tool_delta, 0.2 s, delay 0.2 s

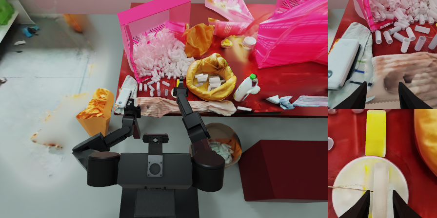R 124 1161 779, 5 84 54, 100 -1 -7, 29. L -179 1069 612, 9 47 88, 99 0 -10, 40. Camera 1198, 0 88 48, 100 0 0

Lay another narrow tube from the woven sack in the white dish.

R499498500501500501492 L500500500500500500501
